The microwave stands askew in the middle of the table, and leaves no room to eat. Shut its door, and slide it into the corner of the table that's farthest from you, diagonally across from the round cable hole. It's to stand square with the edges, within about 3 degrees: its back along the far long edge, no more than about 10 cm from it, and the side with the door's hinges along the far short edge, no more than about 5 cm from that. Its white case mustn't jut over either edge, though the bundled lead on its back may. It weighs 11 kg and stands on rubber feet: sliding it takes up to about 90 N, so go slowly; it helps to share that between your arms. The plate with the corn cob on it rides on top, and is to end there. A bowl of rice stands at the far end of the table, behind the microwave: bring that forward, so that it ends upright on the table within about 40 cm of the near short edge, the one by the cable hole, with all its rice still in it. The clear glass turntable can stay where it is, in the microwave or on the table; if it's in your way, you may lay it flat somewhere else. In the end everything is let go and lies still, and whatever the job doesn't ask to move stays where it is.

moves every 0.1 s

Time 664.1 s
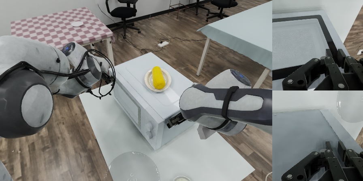C545 R532652351459590515422474443019e584536243 L460652428530584545443478580019e436549295

hold
hold
hold
hold
R497502494498501500500 L495511502500501500500
R495504489496502499500 L489521503499502500500
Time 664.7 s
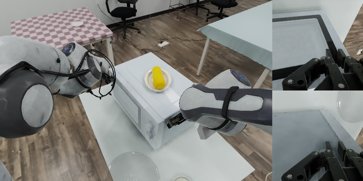C545 R532652351459590515422474443019e584536243 L460652429530584545443478579019e436549296

R490500496498503500500 L497518509500502499500
R487495507499503500500 L505510515
R487491513501504500500 L512499519503502498500
R487489517502504501500 L515491520504502498500
R484483524504505501500 L519484523505502497500
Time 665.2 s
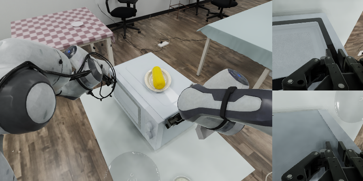C545 R531652351459590515422474443019e584536243 L460656430530585544443479580019e435551298

R480477531506505502500 L527478529507502496500
R462445561515508506500 L559450550513502491500
R444413590524511509500 L590422571519502486500
R444413590524510509500 L590422571519501486500
R500500500500500500500 L500500500500500500500
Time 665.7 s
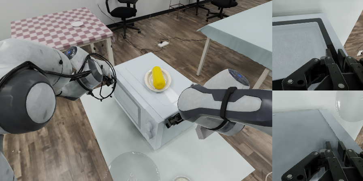C545 R531652351459590516422474444019e584536243 L460656430529584545443477579019e435551298

R500500500500500500500 L500500500500500500500
L503508494
R499496503 L503506496
R498496503 L502504498
R498496503 L501502499
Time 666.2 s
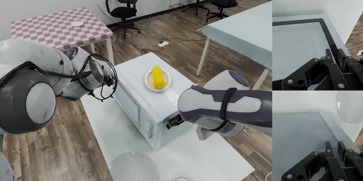C545 R531653350459590515422474444019e584536243 L461657429530584545443478579019e435551298

R498496503
R498496503
R493494507500502500500 L504498504500502499500
R487493511500504501500 L508495508500503499500
R486492513500504501500 L510492512501503498500
R485492513501504501500 L512490515502503498500
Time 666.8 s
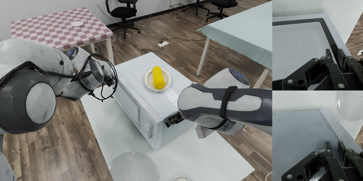C545 R531651352459590516421474444019e583536243 L461657429530584545444478579019e435551298

R481484522503504502500 L519483522504502497500
R477476531506505502500 L526476529506502496500
R459444562515508506500 L554447553513501491500
R441412592524510509500 L582417578520501486500
R500500500500500500500 L500500500500500500500
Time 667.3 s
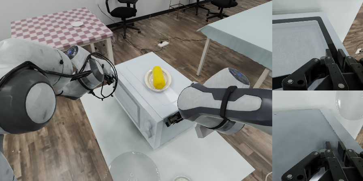C545 R531652351460590515421474445019e583536243 L460656431529584546443476579019e435551298

R500500500 L500500500500500500500
R497493508 L499498501
R496494506 L498496503
R497498503 L498498502
R497499501 L499498501
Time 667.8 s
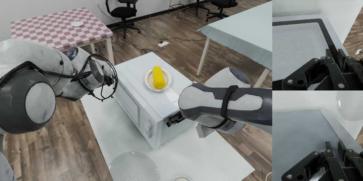C545 R532651352460590516421474445019e583536243 L460656430529584547443476578019e435551298

R497500501 L499498501
R497500501 L499498501
R494497505500502500500 L502496508500503499500
R491495509499504501500 L506494514499505498500
R489493512500504501500 L509492517499505497500
R488493513500504501500 L511491518500505497500
R483486520503504502500 L518486523503504497500
R477479528505504502500 L527480528505503496500
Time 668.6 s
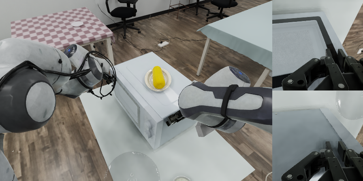C545 R531650353459590516420474445019e583536243 L460655432531584545444477580019e434552299

R455451553513506506500 L558453548512503491500
R433423578520508509500 L589425569518502486500
R500500500500500500500 L500500500500500500500
L500500500
R496493507 L504495504
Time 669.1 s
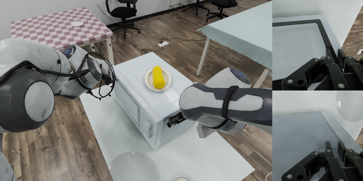C545 R532651352460590515420474446019e584536243 L459656431530584545444477580019e434552299

R496495504 L503495504
R496498501 L502496503
R497499500 L502496503
R498500500 L502497503
L502497503
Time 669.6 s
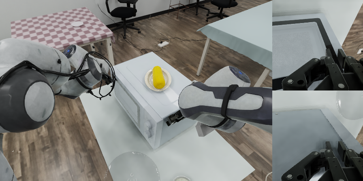C545 R532650353460590516420474445019e583536243 L459655432530584545444477580019e434552299

L501497502
L501498501
hold
hold
hold
hold
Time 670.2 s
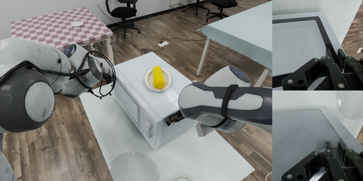C545 R531650353460590516420474446019e583536243 L460655432531583546444477580019e434552299

R495496506500502501500 L507496506500502499500
R491491512500503501500 L515490512500503498500
R486484519502503501500 L522485518501503497500
R480478527504503502500 L529480524503502496500
R458452551512504505500 L560455544510501491500
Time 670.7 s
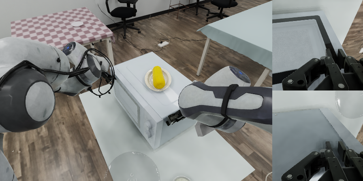C545 R531650353459590516419473448019e583536243 L460654433532584544446478581019e434552299

R435426575520505508500 L592431564517500486500
R436426575520505507500 L591432563517500486500
R500500500500500500500 L500500500500500500500
R500500500 L500500500
R497492508 L502507495
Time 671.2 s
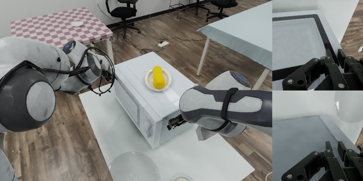C545 R532653350459590515419471449019e584536243 L460652434532583545446477581019e434552300

R494486513504499500500 L502507495
R496491508 L502506496
R498497503 L501506496
L501506496
L501505497
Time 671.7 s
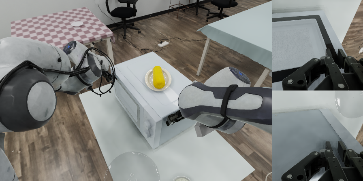C545 R531650353459590517419473448019e583536243 L461653434532584544446478581019e434552300

L500503498
hold
hold
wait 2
R496495507500501500500 L506494506502501499500
R492491513 L514489512503503498500
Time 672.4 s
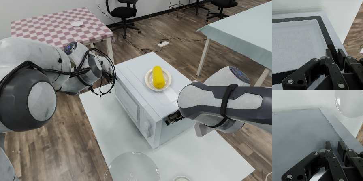C545 R531650353459590517419473448019e583536243 L461654433532584544446478581019e434552300

R487485520502502500500 L521483518505502497500
R482479528505503501500 L529477524506502496500
R460453553512504504500 L560452545513502491500
R438427578520506507500 L590426566519501485500
R439427577520506507500 L590426566519501485500
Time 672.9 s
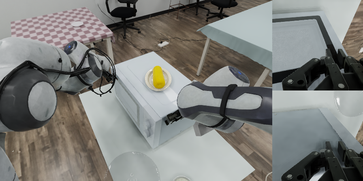C545 R530649353459590517418473449019e583536243 L461653434531584544446477581019e434552300

R500500500500500500500 L500500500500500500500
L500500500
R499497504 L505503498
R500498502 L506501499
L505501499
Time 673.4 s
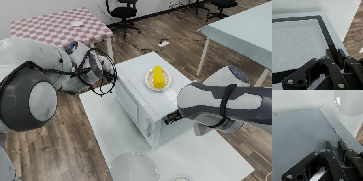C545 R530649353459589517418473449019e583536243 L462654434531584544446477581019e435553300

L503501500
L502501500
L502500500
L502500500
R496496506500501500500 L509495507501502499500
R492491513501502499500 L517489513502504498500
R487485520503502500500 L525483520504504496500
R482479527505502500500 L532477526505503495500
R461454552512504503500 L562452548512502490500
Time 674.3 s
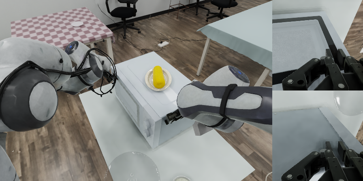C545 R530649354459589518418472450019e583536243 L462654434531584544447477582019e435553300

R439428577520506506500 L592426569519502484500
R440429577520505506500 L592427569519501484500
R500500500500500500500 L500500500500500500500
R500500500500500500500 L500500500
R499494506 L504504497
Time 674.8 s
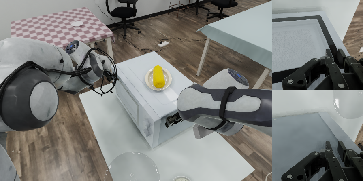C545 R530651352459590516418472451019e583536243 L462653435531584544447477581019e435553301

R498491510 L504504498
R498494505 L503503499
R499498502 L503501499
L502500500
L502500500
R495508493499500499500 L496506504500503499500
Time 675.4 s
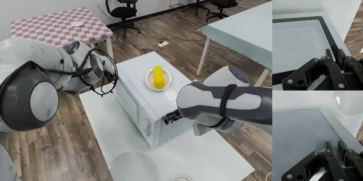C545 R530649354459589518418472450019e583536243 L463654434531584544447477582019e435553301

R491516486498500498500 L490513507499505499500
R488513494499501498500 L497509512500505498500
R488508505 L505503518501504498500
R490502513501503500500 L510494521503503497500
R493498517502503500500 L514489520503503497500
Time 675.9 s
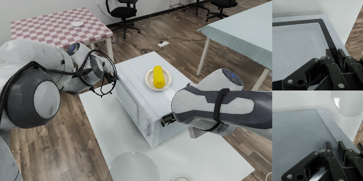C545 R526650352460590518418473449019e583535243 L462657435532585542448478583019e434555303

R491490526504504501500 L523482524505503495500
R487482535507505502500 L532475529507503494500
R472449568516508505500 L565448548513502488500
R457416600526511507500 L598421567519502483500
R457417599526510507500 L598421567519502483500
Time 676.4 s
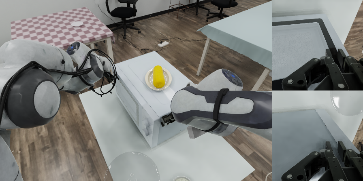C545 R526650353460589519417473450018e582535243 L462657436532585543449477583019e434555303

R500500500500500500500 L500500500500500500500
R500500500500500500500 L500500500
R504497501 L505502499
R504497501 L506498502
R504497501 L503498502
